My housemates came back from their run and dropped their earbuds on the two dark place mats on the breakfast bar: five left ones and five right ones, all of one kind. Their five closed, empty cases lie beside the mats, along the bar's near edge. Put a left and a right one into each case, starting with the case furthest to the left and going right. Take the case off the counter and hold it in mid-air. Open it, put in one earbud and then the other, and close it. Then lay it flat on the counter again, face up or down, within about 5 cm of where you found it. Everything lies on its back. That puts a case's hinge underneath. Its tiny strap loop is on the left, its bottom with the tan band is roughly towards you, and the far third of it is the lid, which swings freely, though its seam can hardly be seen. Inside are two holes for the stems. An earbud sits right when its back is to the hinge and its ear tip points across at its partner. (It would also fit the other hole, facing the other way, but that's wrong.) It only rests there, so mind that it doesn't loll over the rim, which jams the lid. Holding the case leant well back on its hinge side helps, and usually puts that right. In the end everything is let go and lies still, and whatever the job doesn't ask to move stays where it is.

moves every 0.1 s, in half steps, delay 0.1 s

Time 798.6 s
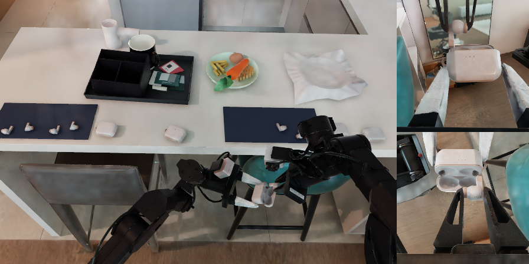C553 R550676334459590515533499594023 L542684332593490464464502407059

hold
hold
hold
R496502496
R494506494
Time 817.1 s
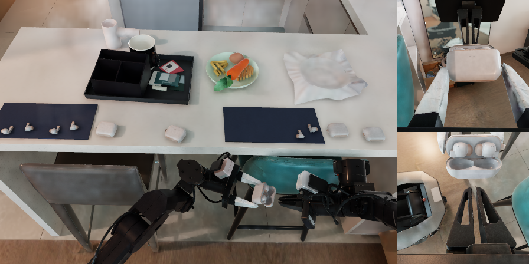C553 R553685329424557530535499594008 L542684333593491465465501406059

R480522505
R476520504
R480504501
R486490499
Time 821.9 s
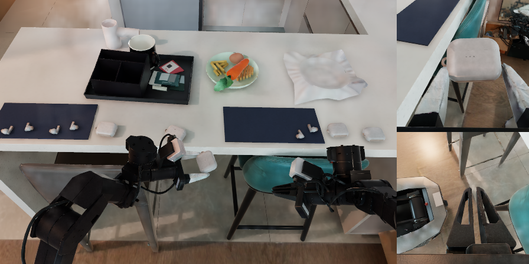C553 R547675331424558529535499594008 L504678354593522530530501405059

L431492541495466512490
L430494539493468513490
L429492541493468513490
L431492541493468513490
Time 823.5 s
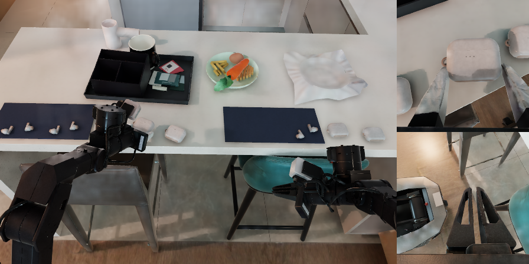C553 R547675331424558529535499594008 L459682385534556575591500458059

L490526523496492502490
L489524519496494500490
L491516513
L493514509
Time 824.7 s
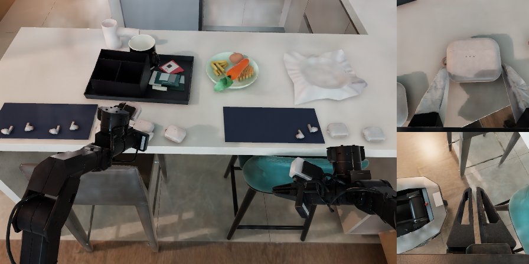C553 R547675331424558529535499594008 L458689389531558576592500462059

L496504500
L496504500
L496504502
L496502502
L496502500
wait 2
L500502500500498500521
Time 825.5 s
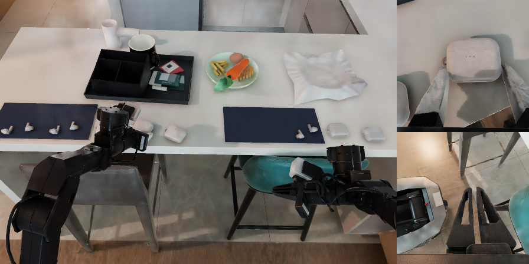C553 R547675331424558529535499594008 L457689390531558576593500462059

L500502500500498500521
L500502500500500502517
hold
hold
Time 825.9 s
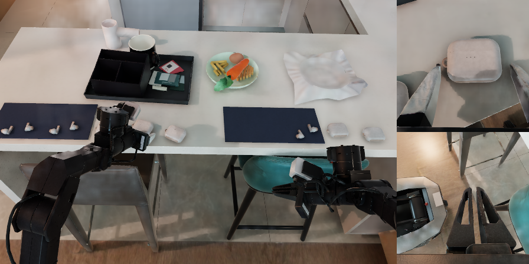C553 R547675331424558529535499594008 L457689390530558576593500463079

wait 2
L497476492
L495452486
L501436478
L506426476506502498500
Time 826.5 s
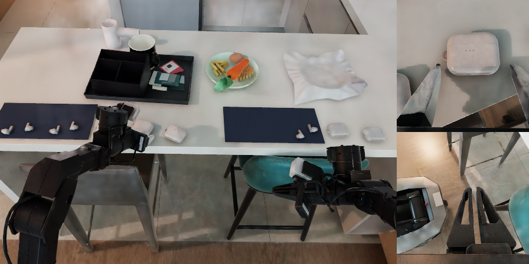C553 R547675331424558529535499594008 L456687387529560574593500463079

L526434470506504498500
L544446465504506498500
L566468463502510498500
L570480469502508498500
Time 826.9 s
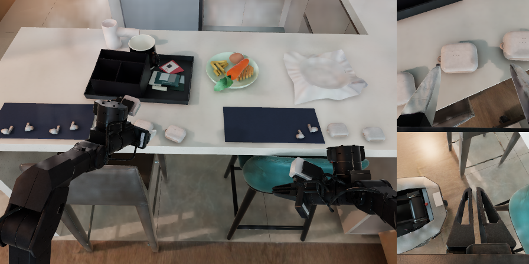C553 R547675331424558529535499594008 L461676382532557575592500461079

L545490481
L541496485500506500500
L541498489
L543500491502504500500
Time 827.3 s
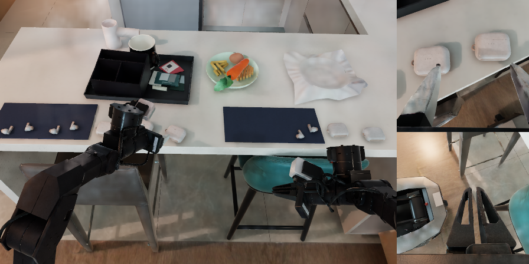C553 R547675331424558529535499594008 L470675378534557574591500458079

L536496494
L524506498
L518508503
L518510505
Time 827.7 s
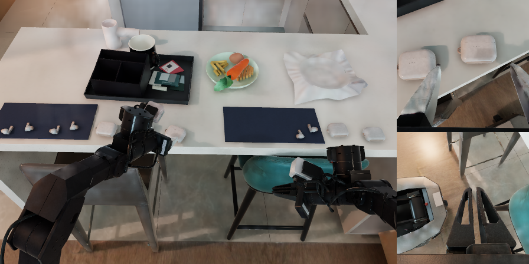C553 R547675331424558529535499594008 L476676377535557574590501457079

L518510503
L516506505
L516504505
L516504505
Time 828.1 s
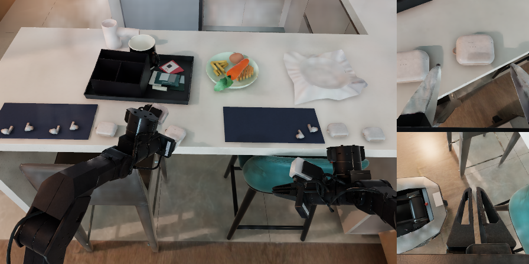C553 R547675331424558529535499594008 L478678378535557574590501456079

L514504503
L510500501
L506496502
L504494502
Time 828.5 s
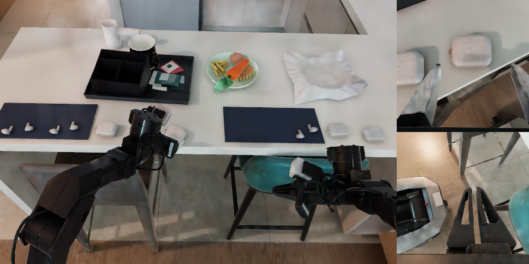C553 R547675331424558529535499594008 L480680378535557574590501456079

L504494502
L504494502
L504496502
hold
hold
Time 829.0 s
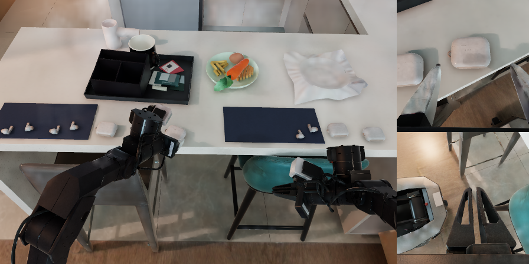C553 R547675331424558529535499594008 L480679378536557574590500456079

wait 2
L505520512500502498500
L512542525
L510558529
L508558524
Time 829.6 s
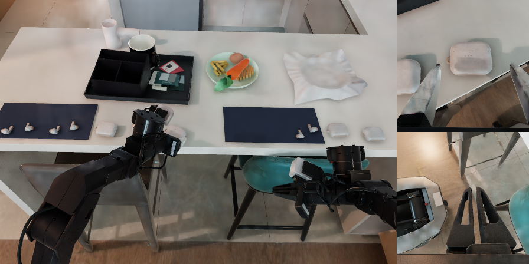C553 R547675331424558529535499594008 L482684382536556575590500456079

L505536514
L503518508
L502508504
L500502502500500500460
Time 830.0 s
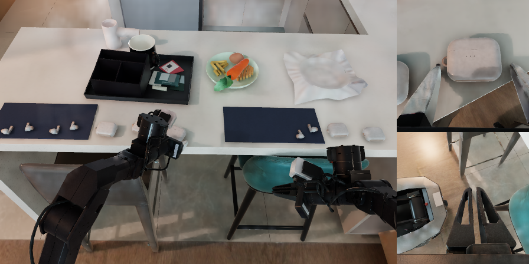C553 R547675331424558529535499594008 L483689384536556574590500456079

L500504500498500500460
L500502500498502500460
L498502500500502500460
L498502500500500500460
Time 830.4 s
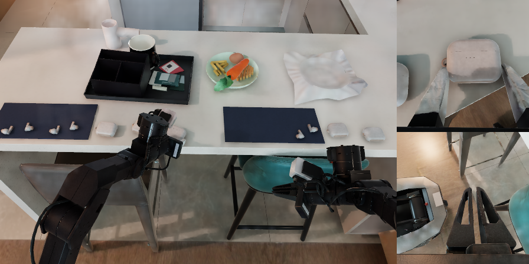C553 R547675331424558529535499594008 L483689384536556574590500456059

L498502500498500500460
L498494498
L498486498
L497466492
